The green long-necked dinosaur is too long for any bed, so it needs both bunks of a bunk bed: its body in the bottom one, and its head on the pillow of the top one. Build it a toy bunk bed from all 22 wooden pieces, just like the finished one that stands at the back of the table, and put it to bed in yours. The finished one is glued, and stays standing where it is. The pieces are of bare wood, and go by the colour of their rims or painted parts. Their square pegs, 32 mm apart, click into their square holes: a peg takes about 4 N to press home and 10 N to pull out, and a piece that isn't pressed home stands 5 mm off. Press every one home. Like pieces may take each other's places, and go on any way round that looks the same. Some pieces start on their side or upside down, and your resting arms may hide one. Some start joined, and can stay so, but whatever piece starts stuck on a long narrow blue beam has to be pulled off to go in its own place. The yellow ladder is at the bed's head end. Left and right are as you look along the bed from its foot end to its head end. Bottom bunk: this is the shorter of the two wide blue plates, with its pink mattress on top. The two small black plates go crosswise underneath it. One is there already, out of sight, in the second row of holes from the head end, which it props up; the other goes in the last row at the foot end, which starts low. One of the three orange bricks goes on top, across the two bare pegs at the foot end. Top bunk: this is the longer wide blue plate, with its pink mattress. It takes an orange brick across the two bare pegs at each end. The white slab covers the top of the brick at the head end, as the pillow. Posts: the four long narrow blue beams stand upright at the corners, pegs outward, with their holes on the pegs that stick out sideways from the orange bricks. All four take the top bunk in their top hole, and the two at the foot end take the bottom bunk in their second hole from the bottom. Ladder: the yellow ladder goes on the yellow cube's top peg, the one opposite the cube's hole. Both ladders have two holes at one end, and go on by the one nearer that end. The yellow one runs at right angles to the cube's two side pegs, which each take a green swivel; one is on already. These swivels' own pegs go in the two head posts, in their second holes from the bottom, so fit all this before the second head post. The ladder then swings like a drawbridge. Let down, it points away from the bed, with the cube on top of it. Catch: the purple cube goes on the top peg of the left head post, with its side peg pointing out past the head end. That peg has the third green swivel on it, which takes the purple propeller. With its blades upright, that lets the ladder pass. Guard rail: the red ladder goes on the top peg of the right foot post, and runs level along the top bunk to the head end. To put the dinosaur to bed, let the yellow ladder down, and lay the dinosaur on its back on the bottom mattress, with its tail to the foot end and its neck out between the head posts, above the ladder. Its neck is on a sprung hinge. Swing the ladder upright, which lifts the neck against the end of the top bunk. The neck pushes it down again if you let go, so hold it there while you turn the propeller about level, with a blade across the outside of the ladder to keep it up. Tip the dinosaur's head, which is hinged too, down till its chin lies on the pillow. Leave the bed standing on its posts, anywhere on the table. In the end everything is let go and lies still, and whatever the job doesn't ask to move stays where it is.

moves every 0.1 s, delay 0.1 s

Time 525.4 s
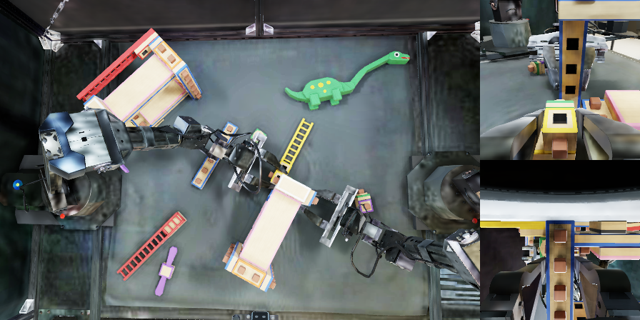C584 R528701247413516547452500412031 L518701257587518454547499588031

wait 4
L501497496502504503490
L501496493503508506490
L503493491505511508490
L503492491506511508490
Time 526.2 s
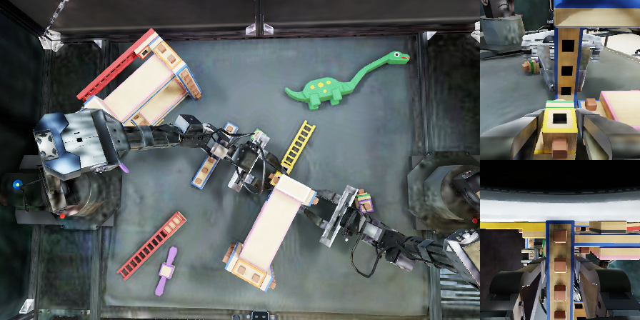C584 R528701247413516547452500412031 L518700255583523449552500585031

L503495493506510507490
L504498494505509506490
L505498494505509506490
L505498493505509506490
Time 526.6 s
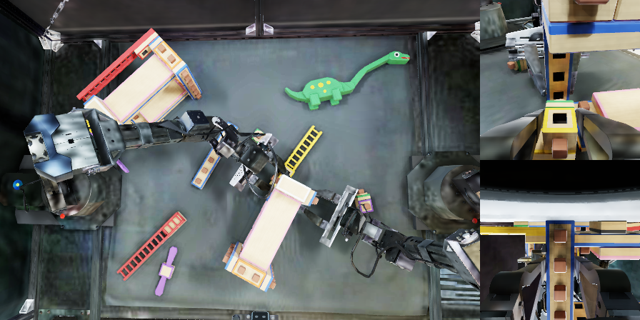C584 R528701247413516547452500412031 L519699253573535441562502578031

L503499494504506504490
L502499495502503501490
L501499496
L502498496
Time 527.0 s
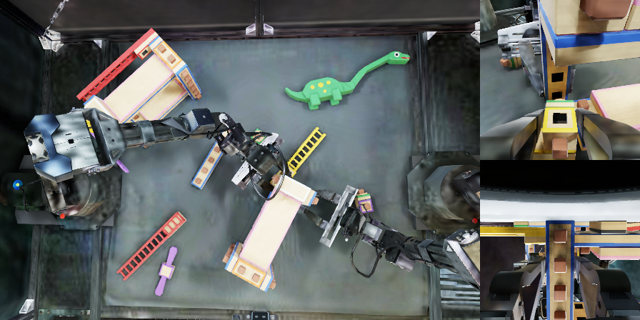C584 R528701247413516547452500412031 L519699253569539439565502576031

L502498496
L502498496
L501499497
L501499498
hold
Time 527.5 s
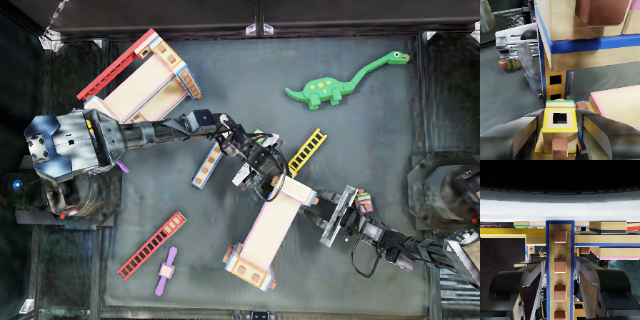C584 R528701247413516547452500412031 L520698252569539439566501575031

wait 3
L501500499
L502500497
L503500496
L503500495
L502501497
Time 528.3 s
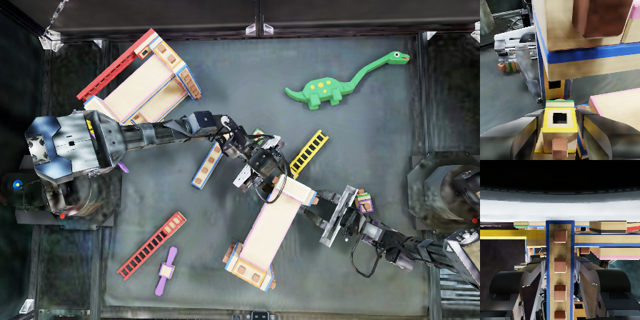C584 R528701247413516547452500412031 L520698251569539439566501575031

L501501498
L501500498
L501500498
L501500498
L501500498
L501500498
L501500498
L502499499
L502498501
L502497502
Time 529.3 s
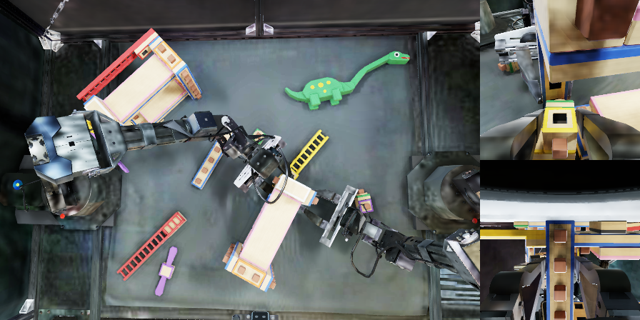C584 R528701247413516547452500412031 L521698251569539439566502575031

L503495503
L503495504
L504494506
L504493506499499498490
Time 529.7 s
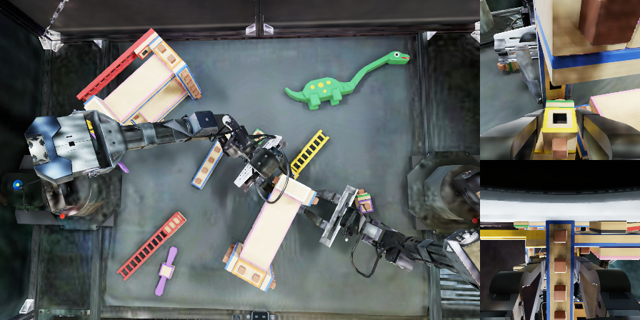C584 R528701247413516547452500412031 L521698251568540439566502575031

L504493507499499498490
L504493507
L504493506
L504493505499499498490
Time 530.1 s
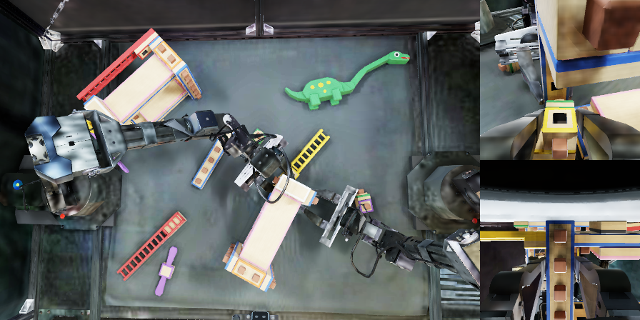C584 R528701247413516547452500412031 L521697252568540439567501575031

L504493506498498498490
L504493506498498498490
L504493506498498498490
L503494505499498498490
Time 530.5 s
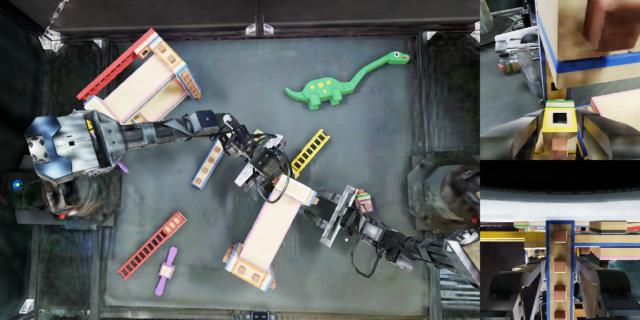C584 R528700247413516547452500412031 L521697252568540438567502575031

L503495505
L503495505
L503496505
L503496505
L503498505
L504500506500499499490
L503501506499497498490
